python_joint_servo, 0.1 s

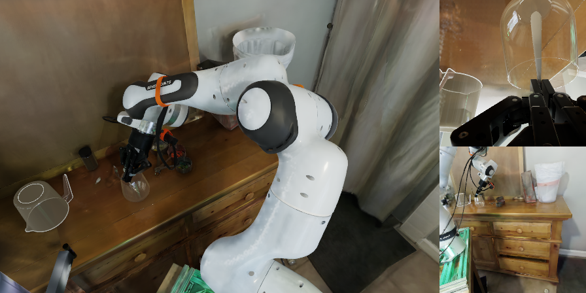R joints -8 35 68 -118 6 120 -108, 190 503 120, -63 15 -77, -24 -97 1, 8. Camera -198 -13 860, 62 30 -73, 42 -91 -1
arm.servo_j([-0.138, 0.609, 1.189, -2.063, 0.103, 2.092, -1.893])
arm.gripper.move(0.008)

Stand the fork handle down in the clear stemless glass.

arm.servo_j([-0.150, 0.603, 1.198, -2.084, 0.109, 2.118, -1.911])
arm.gripper.move(0.000)
